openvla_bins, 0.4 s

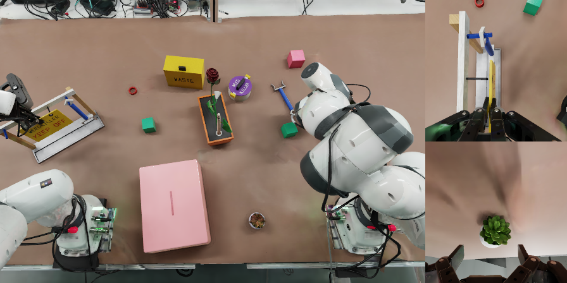R 597 -120 1067, 74 37 56, 21 -92 33, 85. L -625 -73 906, 14 22 96, 57 78 -26, 4. Camera 1045, 0 -34 -94

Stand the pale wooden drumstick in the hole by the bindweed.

133 130 132 128 129 133 253 128 128 128 128 127 128 0
